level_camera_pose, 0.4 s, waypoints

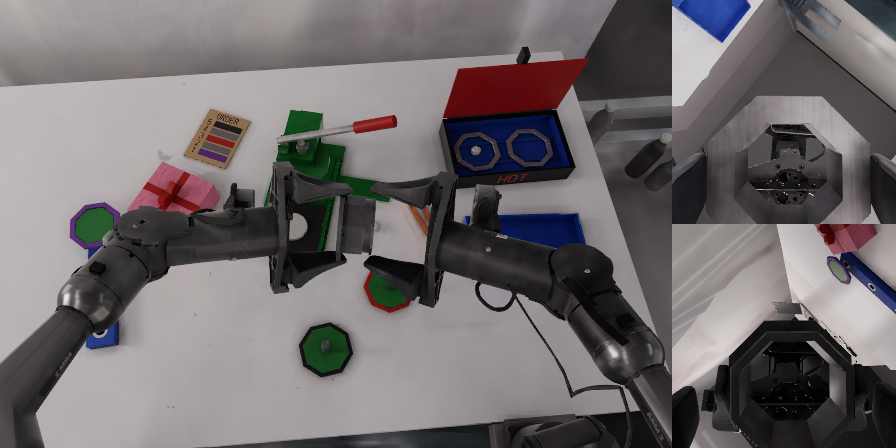R 50 568 261, -89 24 38, -6 78 -62, 89. L -3 574 268, 93 28 23, 7 -76 64, 82. Camera 860, 0 91 42, 100 0 0
R512642315411524538494578438089 L499643317593528523507424564082

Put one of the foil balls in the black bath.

R508643316410524538494577436090 L499643317593527523507424564070
